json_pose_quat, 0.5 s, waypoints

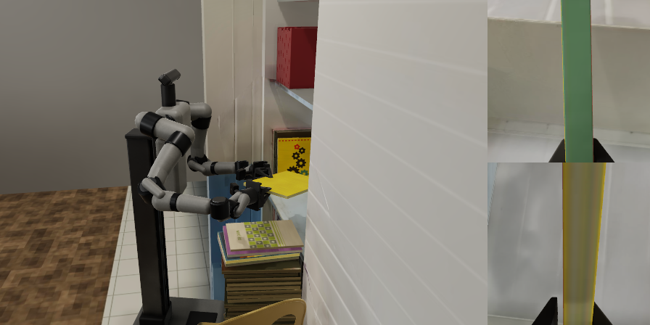R 435 -295 244, 59 80 -12, 4 12 99, 14. L 432 -138 228, 57 -82 7, -4 -11 -99, 11. Camera 523 -1743 883, -12 93 -34, 99 12 0
{"right": {"position": [0.435, -0.295, 0.244], "rotation": [0.221, 0.220, 0.714, 0.626], "gripper": 0.014}, "left": {"position": [0.432, -0.138, 0.228], "rotation": [0.184, -0.233, 0.641, -0.707], "gripper": 0.011}}

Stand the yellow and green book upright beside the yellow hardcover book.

{"right": {"position": [0.436, -0.294, 0.245], "rotation": [0.222, 0.220, 0.711, 0.629], "gripper": 0.000}, "left": {"position": [0.432, -0.137, 0.228], "rotation": [0.187, -0.232, 0.642, -0.706], "gripper": 0.000}}
